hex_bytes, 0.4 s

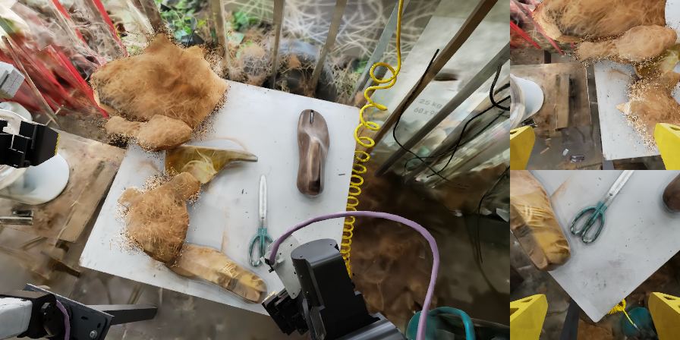R 72 582 36, -17 92 37, 80 -9 60, 79. L -365 454 251, 16 87 46, 95 0 -31, 94. Camera 762, 0 93 38, 100 0 0

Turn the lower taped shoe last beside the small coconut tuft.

8EF65D9668C38055DD2B9800800800800800800000
